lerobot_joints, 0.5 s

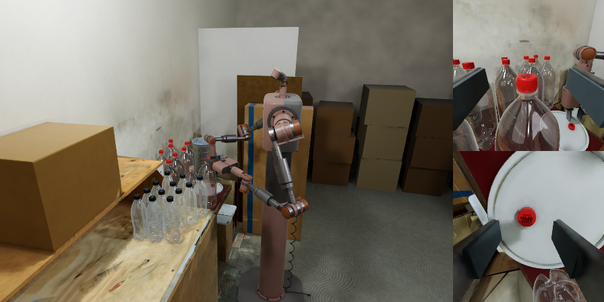R joints 142 -77 -141 -67 45 97 -116, 465 -214 78, 0 0 -100, 44 90 0, 52. L joints -71 -72 137 -119 107 12 -103, 406 102 357, 80 -60 10, -60 -80 0, 77. Camera 79 1767 1026, 13 -93 -34, -99 -14 0
{"right_j1.pos": 142.0, "right_j2.pos": -76.9, "right_j3.pos": -141.3, "right_j4.pos": -66.8, "right_j5.pos": 45.0, "right_j6.pos": 96.8, "right_j7.pos": -116.1, "right_grip.pos": 66, "left_j1.pos": -70.6, "left_j2.pos": -72.3, "left_j3.pos": 136.7, "left_j4.pos": -119.2, "left_j5.pos": 106.5, "left_j6.pos": 12.2, "left_j7.pos": -103.0, "left_grip.pos": 99}

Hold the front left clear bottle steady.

{"right_j1.pos": 137.7, "right_j2.pos": -79.5, "right_j3.pos": -131.7, "right_j4.pos": -66.7, "right_j5.pos": 36.3, "right_j6.pos": 99.6, "right_j7.pos": -74.2, "right_grip.pos": 66, "left_j1.pos": -70.6, "left_j2.pos": -75.5, "left_j3.pos": 137.2, "left_j4.pos": -117.5, "left_j5.pos": 93.8, "left_j6.pos": 12.2, "left_j7.pos": -87.8, "left_grip.pos": 100}
